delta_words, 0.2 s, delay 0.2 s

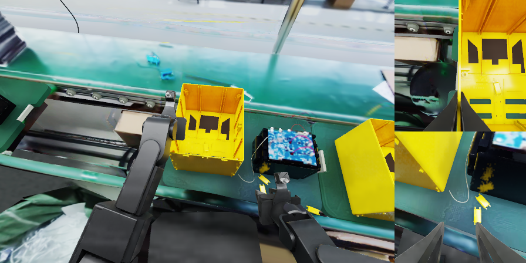R 196 552 93, -11 77 63, 99 4 12, 41. L -83 513 303, 8 84 54, 99 0 -13, 3. Base. Camera 667, -1 88 48, 100 1 0

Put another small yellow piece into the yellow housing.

R right 34 down 54 near 5 tipnear 2 cw 3 tipright 2 open 2 L right 0 tipaway 0 close 3 B500500500
